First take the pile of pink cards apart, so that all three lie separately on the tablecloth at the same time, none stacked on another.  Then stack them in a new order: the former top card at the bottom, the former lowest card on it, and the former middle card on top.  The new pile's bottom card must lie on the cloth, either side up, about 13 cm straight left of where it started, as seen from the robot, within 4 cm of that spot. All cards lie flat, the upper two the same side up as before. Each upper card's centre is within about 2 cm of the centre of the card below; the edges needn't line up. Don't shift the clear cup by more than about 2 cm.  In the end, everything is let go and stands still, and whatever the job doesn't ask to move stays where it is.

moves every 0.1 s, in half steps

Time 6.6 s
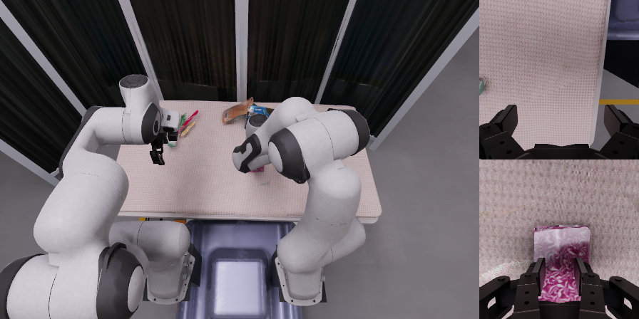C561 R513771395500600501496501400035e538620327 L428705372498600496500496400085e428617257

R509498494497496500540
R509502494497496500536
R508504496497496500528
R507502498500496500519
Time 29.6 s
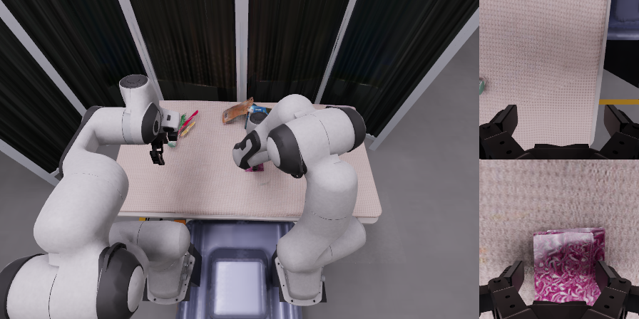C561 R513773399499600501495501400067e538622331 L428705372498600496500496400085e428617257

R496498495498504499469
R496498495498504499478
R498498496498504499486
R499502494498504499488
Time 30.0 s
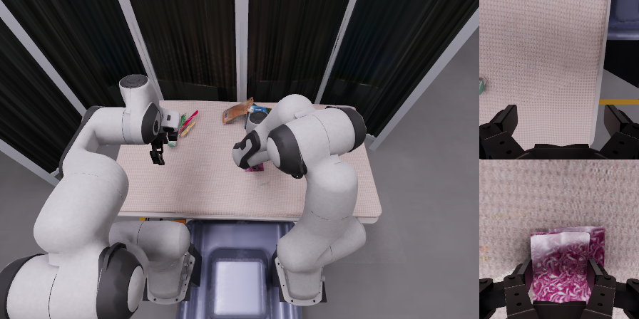C561 R513773399499600501495501400052e538622331 L428705372498600496500496400085e428617257

R499502494498504499488
R499502494498504499488
R499502494
R499502494
R498502493
R498502493
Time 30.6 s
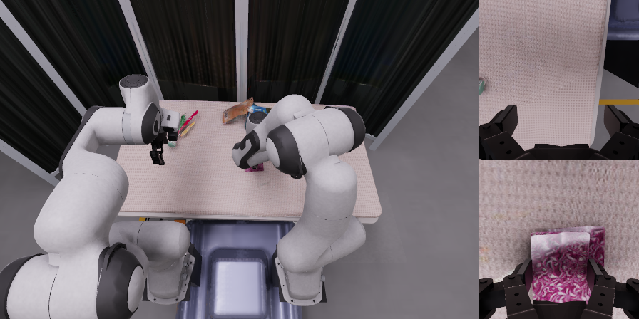C561 R513773399500600501494501400052e538622330 L428705372498600496500496400085e428617257

R498502493
R499502494
R499502494
R499502494
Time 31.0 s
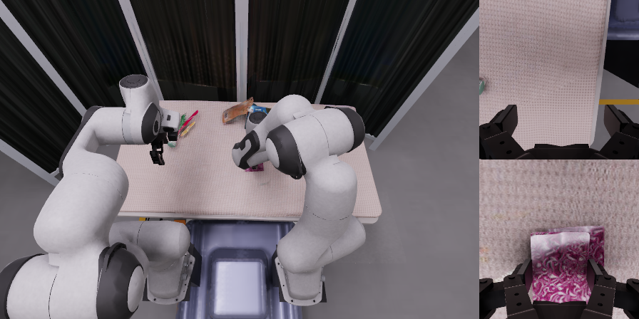C561 R513773399500600501493501400052e537622330 L428705372498600496500496400085e428617257

R499502494
R499502494
R499502494
R499502494
R499502494
R499502494
R501502496
R500502497
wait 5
R500492497
R500484497
R488472499
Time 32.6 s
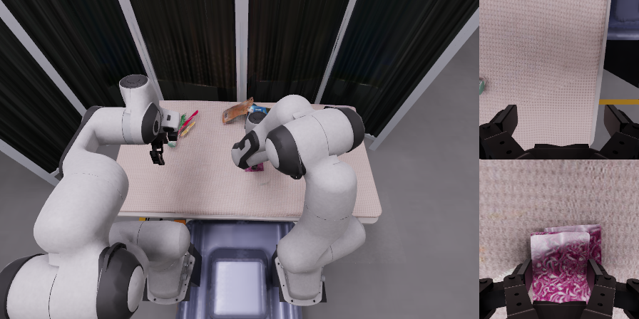C561 R513773398500600500493500400052e537622330 L428705372498600496500496400085e428617257

R474462501
R446456505
R424452511
R434456516
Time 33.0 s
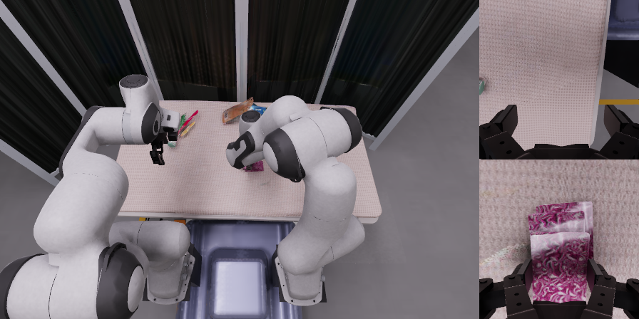C561 R506771397501600498493498400052e535622329 L428705372498600496500496400085e428617257

R428464516
R424470518
R431476519
R429486522
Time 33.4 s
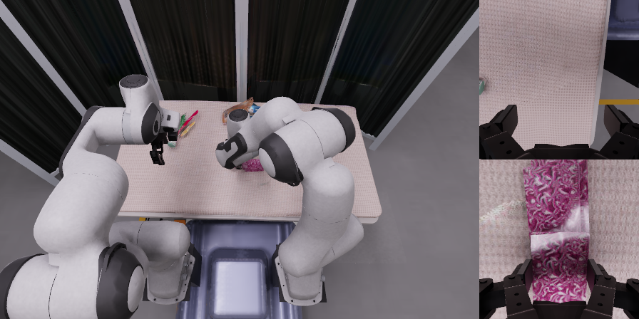C561 R494768396500600499493499400052e532622328 L428705372498600496500496400085e428617257

R433494523
R439500525
R455500527
R467504528
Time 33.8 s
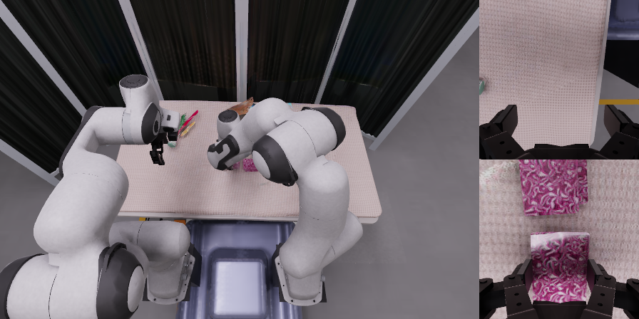C561 R486769396500600498493498400052e528624329 L428705372498600496500496400085e428617257

R477508528
R481508526
R481506526
R481504526
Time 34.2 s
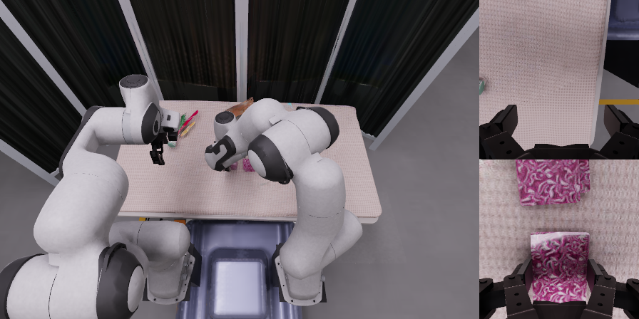C561 R483772396500600497492497400052e526626331 L428705372498600496500496400085e428617257

R485498526506498502490
R490498527506498502490
R493498527506498502490
R494498528506498502490
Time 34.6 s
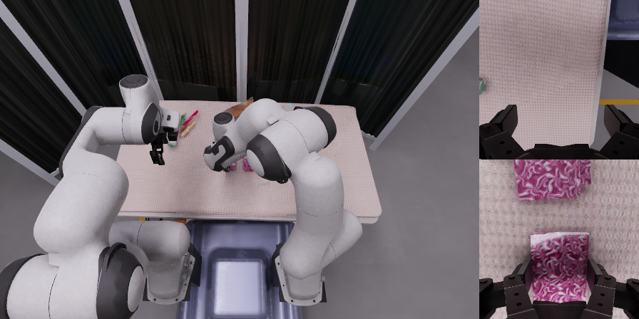C561 R482774396501600497492497400052e525627332 L428705372498600496500496400085e428617257

R494500528506498502490
R494500528506498502490
R494502528506498502490
R494502528506498502490
R494504528506498502490
R494504528506498502490
R494504528506498502490
R494504528506498502490
R494504528506498502490
R494504528506498502490
R494504528506498502490
R494504528506498502490
R494504528506498502490
R494504528506498502490
R494504528506498502490
R494504528506498502490
R494504528506498502490
R494504528506498502490
R496502515506498502490
R500502500506498502490
R500500500506498502523
R500498500506498502523
R500490500506498502522
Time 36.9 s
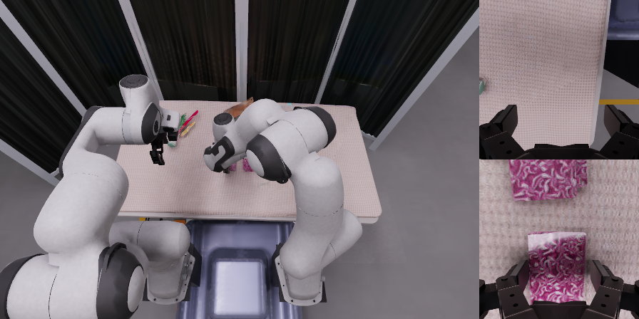C561 R482774395501600496492496400066e525627332 L428705372498600496500496400085e428617257

R500480507509498502513
R512466514509498502505
R524454518510498503500
R554452518510496503500
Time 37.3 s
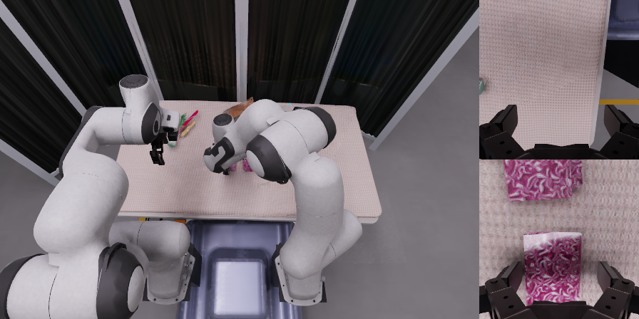C561 R482774394501600496492496400075e525627332 L428705372498600496500496400085e428617257

R581452518509494502500
R604458518508490503500
R614464517508488503500
R596468514509490504500
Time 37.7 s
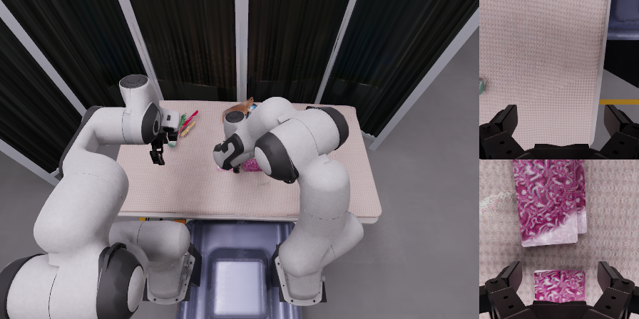C561 R494772395502600496492496400075e530624330 L428705372498600496500496400085e428617257

R583474512509490504500
R567478510509490504500
R557482510509490504500
R547482510509490504500
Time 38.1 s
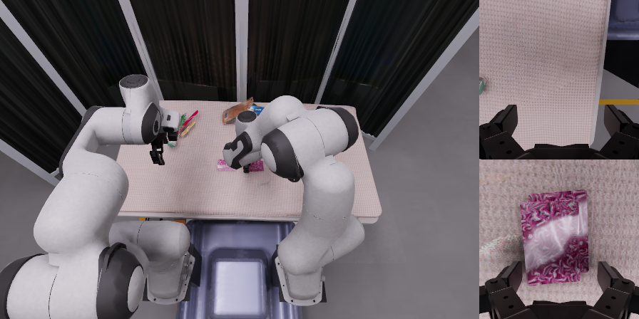C561 R505772395502600495494496400075e534622330 L428705372498600496500496400085e428617257

R540484513509492504500
R533484512509492504500
R529486514510492503500
R526486515510492503500
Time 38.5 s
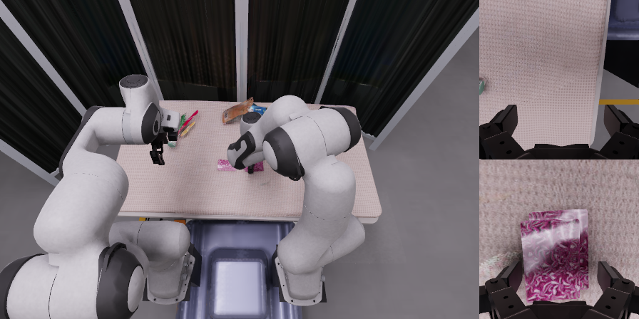C561 R509773395502600495495496400075e536622330 L428705372498600496500496400085e428617257

R522486514509494504500
R516488515509494504500
R514490515509494504500
R511492516509494504500
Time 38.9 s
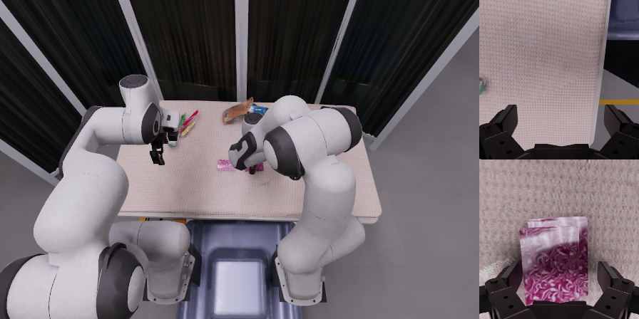C561 R511774395502600496495496400075e536622330 L428705372498600496500496400085e428617257

R510492517509494504500
R508492519509494504500
R508492519509494504500
R507494518509494504500
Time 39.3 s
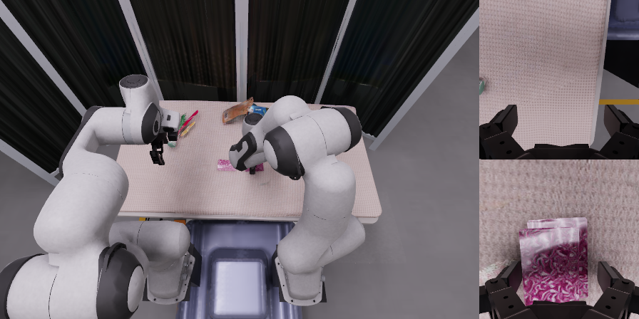C561 R511774395501600496495496400075e536622330 L428705372498600496500496400085e428617257

R507494518509494504500
R507492518509494504500
R507490518508494503500
R507490518508494503500
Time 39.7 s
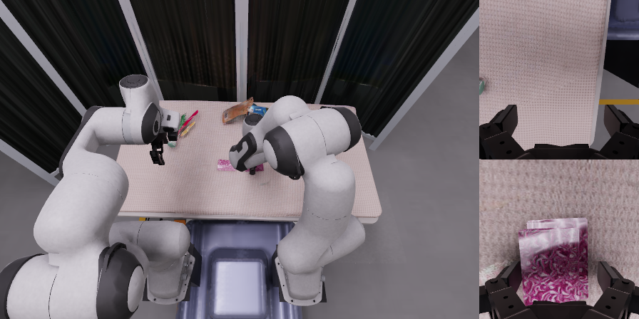C561 R511775395501600496495496400075e536623331 L428705372498600496500496400085e428617257

R507490518508494503500
R507490518508494503500
R507490518508494503500
R507490518508494503500
R508490516508494503500
R506492509506496502500
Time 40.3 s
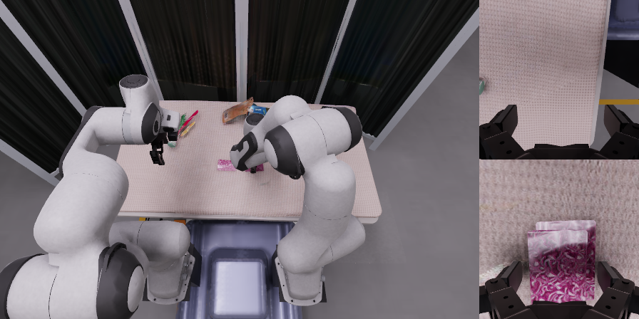C561 R511774397500600499497499400075e536623331 L428705372498600496500496400085e428617257

R503494502
R500494500
R498494499
R498494499
R498494499
R498494499
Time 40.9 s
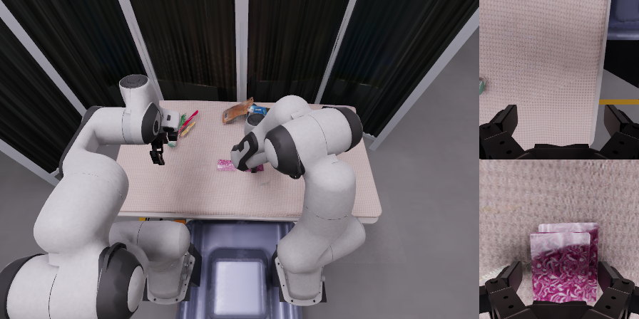C561 R512774397500600500497500400075e537623331 L428705372498600496500496400085e428617257

R498494499
R498494499
R501494498
R503494500
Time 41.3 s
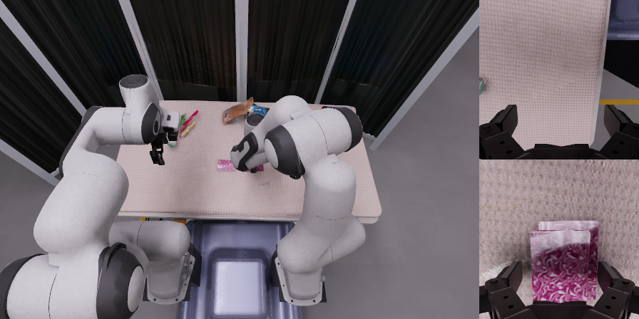C561 R511774397500600500498500400075e537623331 L428705372498600496500496400085e428617257

R503494500
R503494500
R501496498
R501496498
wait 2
R501498498
R501498498500500500465
R501500498500500500465
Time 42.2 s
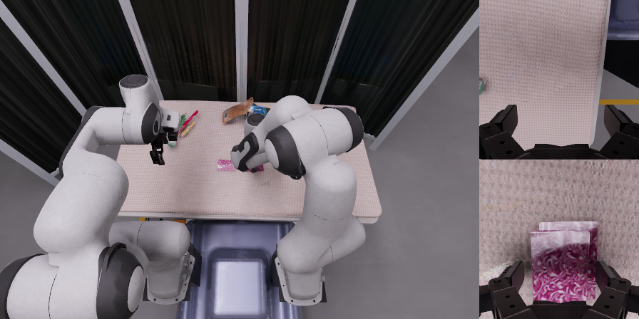C561 R512774397500600500498500400067e537622330 L428705372498600496500496400085e428617257

R501500498500500500469
R500500500500500500478
R502502501498500499486
R502504501498502499488
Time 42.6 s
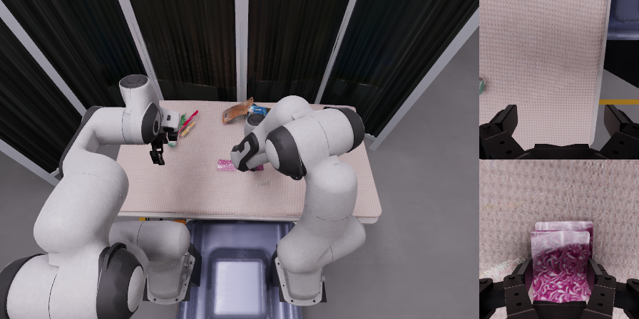C561 R511773397500600501498501400052e537622330 L428705372498600496500496400085e428617257

R502504501498502499488
R502504501498502499488
R502504501
R500504500
R500504500
R500504500
R500504500
R500504500
R500504500
R500504500
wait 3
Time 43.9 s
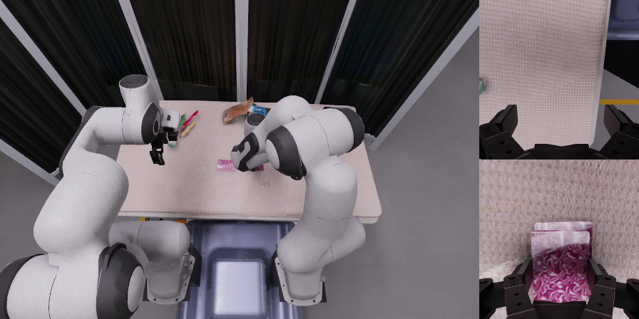C561 R512773397500600500498500400052e537622330 L428705372498600496500496400085e428617257

hold
hold
hold
hold
hold
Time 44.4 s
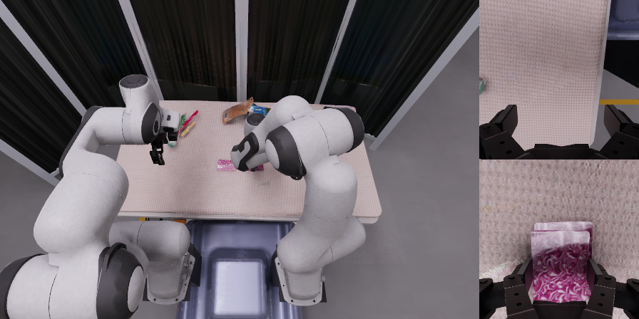C561 R512773397500600500498500400052e537622330 L428705372498600496500496400085e428617257

hold
R499494502
R500488500
R498476499
R500466497
R494456505
R489448512
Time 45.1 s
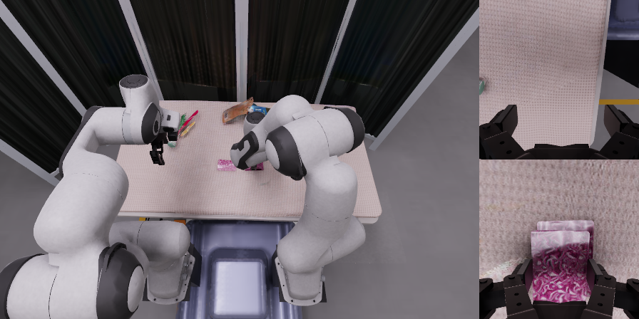C561 R511772398501600499498499400052e537622330 L428705372498600496500496400085e428617257

R476450529
R467454545
R457466558
R451478566
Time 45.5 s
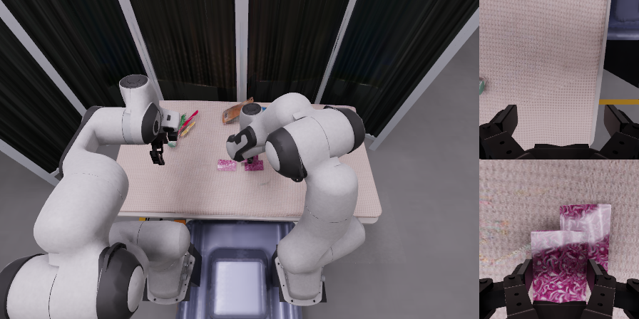C561 R507766404500600500498500400052e537622329 L428705372498600496500496400085e428617257

R462490551
R464504548
R468510543
R469510542
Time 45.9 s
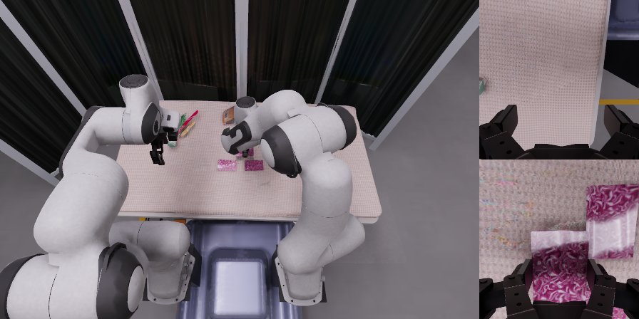C561 R502767412501600500498500400052e534625333 L428705372498600496500496400085e428617257

R476504529
R479506524
R484508518
R485508516
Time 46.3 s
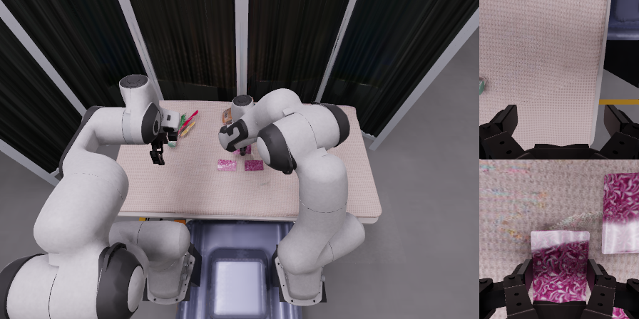C561 R500769415501600500498500400052e533627336 L428705372498600496500496400085e428617257

R485508514
R487508510
R491508506
R492506504
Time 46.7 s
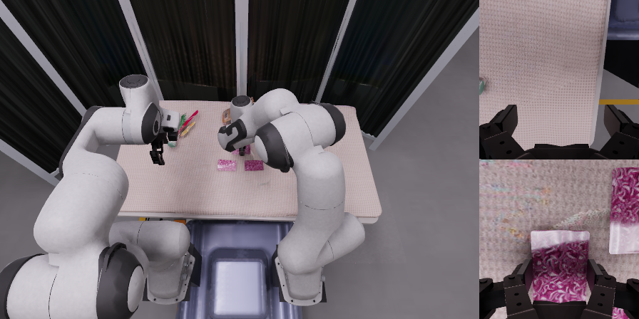C561 R499771416501600499498499400052e532629339 L428705372498600496500496400085e428617257

R492504504
R492502504
R492498504
R491494506
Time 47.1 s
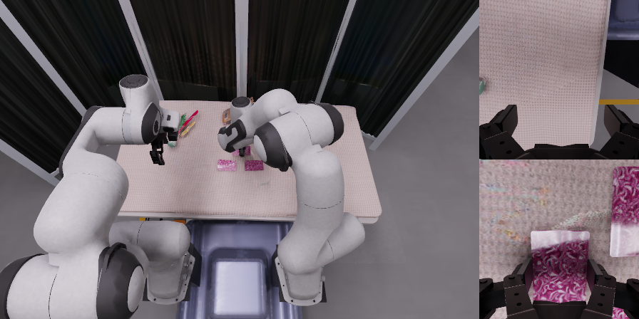C561 R499773416502600498498498400052e531630340 L428705372498600496500496400085e428617257

R491492506
R491490506
R491490506
R491490506
R491490506
R494490505
R494492505
R492492504
R493492502
R493492502
R493492502
R493492502
R493492502
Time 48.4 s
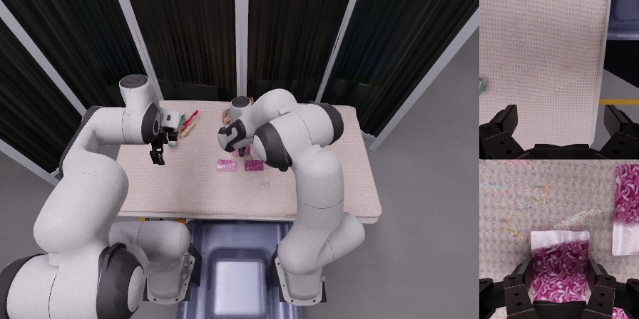C561 R499773417501600499498499400052e531630340 L428705372498600496500496400085e428617257

R494492501
R497494500
R498494499
R501494498
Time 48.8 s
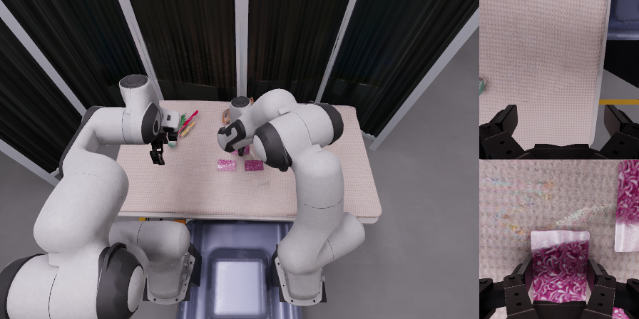C561 R498773417501600500498500400052e531630340 L428705372498600496500496400085e428617257

R502496497
R502496497
R502496497
R502496497
R502496497
R502496497
R502496497
R502500497
R502504497
R504508495
R504510495
R501510496
R500508497
R501508498
R501508498
R501508498
R501508498
R501508498
R501506498
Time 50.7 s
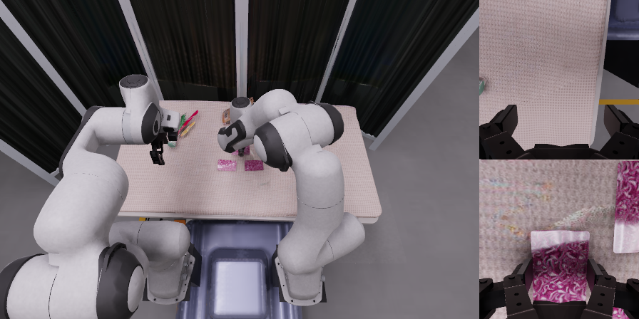C561 R498773417500600500498500400052e531630340 L428705372498600496500496400085e428617257

R500506500
R499504502
R499504502
R499504502
R499504502
R499504502
R499504502
R499504502
R499504502
R499504502
hold
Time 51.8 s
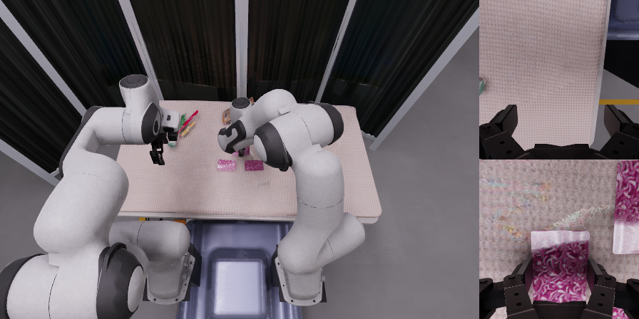C561 R498774416500600500498500400052e531631340 L428705372498600496500496400085e428617257

hold
hold
hold
R500500503500500500523
R500498503500500500523
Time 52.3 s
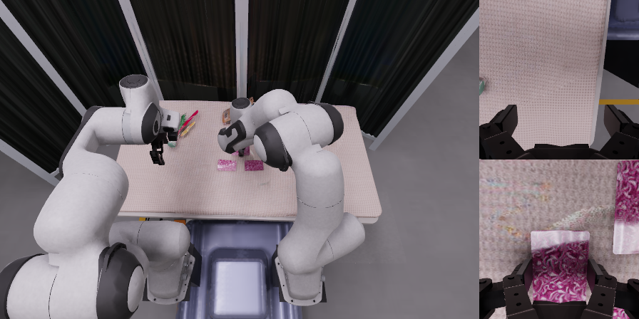C561 R498774416500600500498500400058e531631340 L428705372498600496500496400085e428617257

R500490503500500500522
R499482502500500500513
R505472494500498500505
R510462483
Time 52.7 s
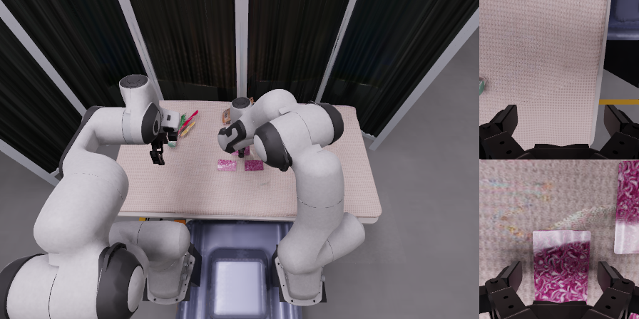C561 R498773417500600500497500400075e531630339 L428705372498600496500496400085e428617257

R527460460
R541464438
R555470416
R561474408499494502500
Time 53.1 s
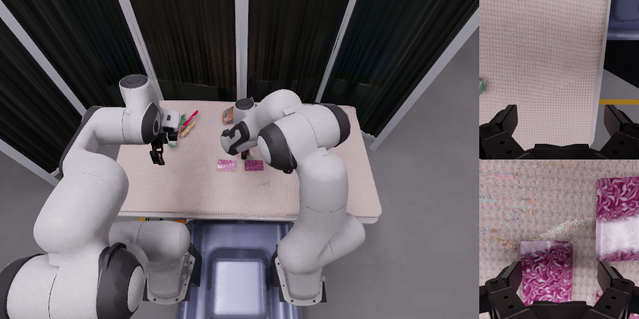C561 R503771411500600500497500400075e533627336 L428705372498600496500496400085e428617257

R550478423500494500500
R545482429502494501500
R538486439502494501500
R536490442502492501500
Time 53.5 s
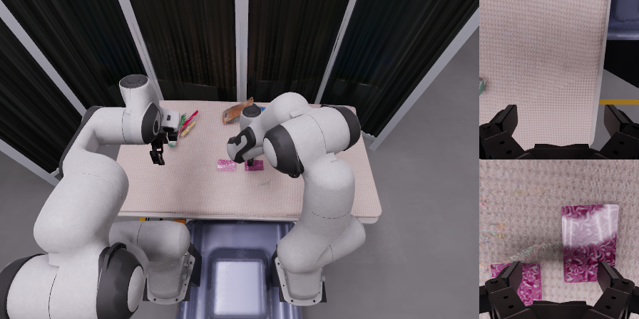C561 R508771403500600500497500400075e536623332 L428705372498600496500496400085e428617257

R530490453500494500500
R525494459500494500500
R519496467
R519498472502494501500
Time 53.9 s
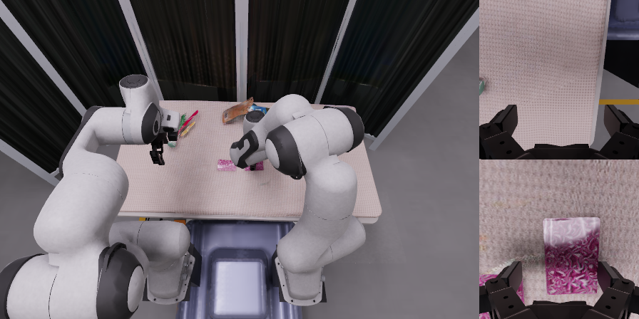C561 R511772399500600500498500400075e537622330 L428705372498600496500496400085e428617257

R517500473502494501500
R516496479
R513496482
R510498487
